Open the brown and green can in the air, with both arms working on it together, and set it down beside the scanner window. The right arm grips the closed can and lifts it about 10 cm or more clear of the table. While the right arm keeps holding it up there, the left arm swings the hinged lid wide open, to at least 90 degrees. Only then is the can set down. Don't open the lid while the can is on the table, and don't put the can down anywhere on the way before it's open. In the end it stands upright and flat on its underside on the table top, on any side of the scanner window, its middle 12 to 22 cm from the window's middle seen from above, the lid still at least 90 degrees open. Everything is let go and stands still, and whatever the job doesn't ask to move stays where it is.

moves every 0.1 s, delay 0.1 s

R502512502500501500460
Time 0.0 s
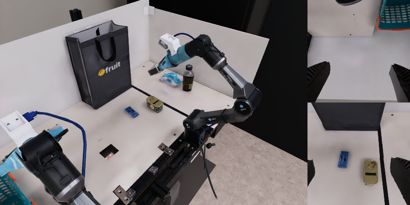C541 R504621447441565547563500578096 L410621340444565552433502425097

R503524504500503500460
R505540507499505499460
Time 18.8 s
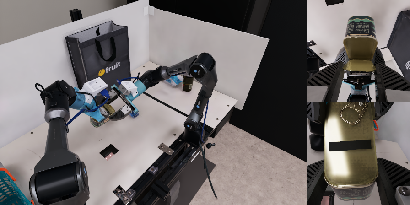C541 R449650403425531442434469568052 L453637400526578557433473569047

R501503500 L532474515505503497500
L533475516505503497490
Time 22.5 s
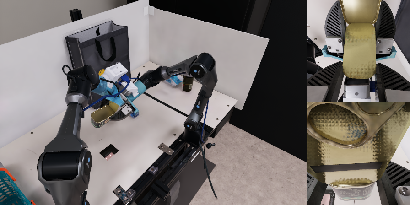C541 R449651403426532441433469567052 L470630412530575559434472569055

L487498488502498501521
L475498482503496503508
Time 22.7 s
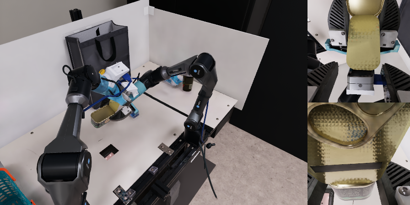C541 R449651403425532442434468567052 L471629411532573560434472570072

R502507508498504499490 L466496474504495504500
R503514516496507498490 L458500469502494504500
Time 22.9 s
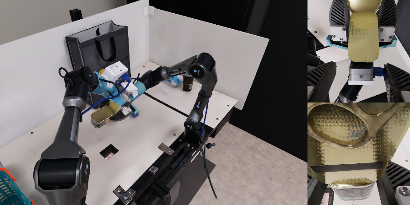C541 R449653404426534443433469568052 L471622408533568566434467567076

R505519525494511497490 L456513472498493504500
R504522534493515498490 L459520476495493504500
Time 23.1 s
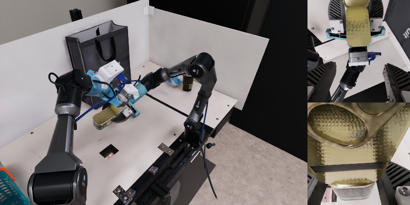C541 R451658406424535445436474572052 L466618403532564570433463564076

R504525540492518498490 L467524483493494504500
R505528543491520497490 L473525487492495504500
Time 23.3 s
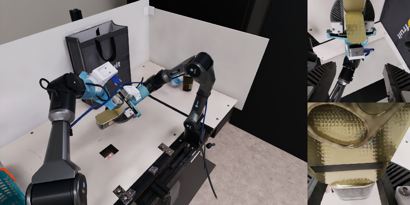C541 R452664413420536452442479579052 L463618401530563572432461562076

R505530543491521497490 L477527491491495503500
R506532543491521497490 L479528493490495503500
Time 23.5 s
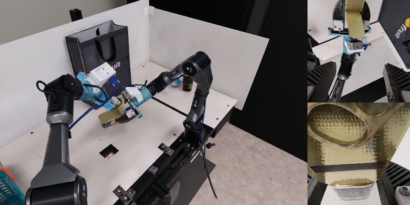C541 R453671420417538460452486586052 L463617400530562572433460562076

R505531538491520497490 L479529494490495503500
R504529534491519498490 L479529494490495503500
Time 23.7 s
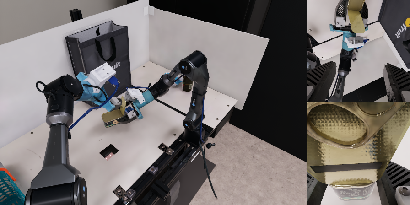C541 R455679426414540468462492592052 L463617400530562572433460562076

R501525524492517498490 L479529494490495503500
R499521517493515499490 L479528495490495503500
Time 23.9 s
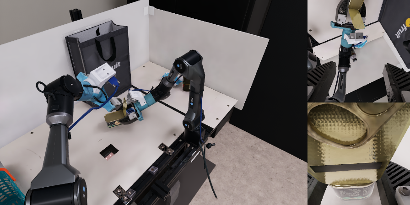C541 R456685430413542474471499596052 L462618400530563572432461562076

R498515510496509501490 L483524495491496503500
R497511505498504503490 L489518496493498502500
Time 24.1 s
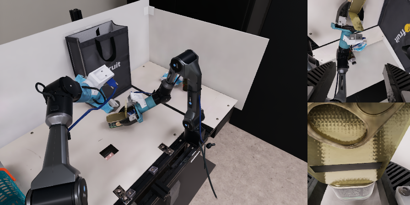C541 R457690433413545480479503598052 L459621399527566571431462562076

R496504501500500505490 L494512498495499500500
R496500499500500506490 L498507500497500500500
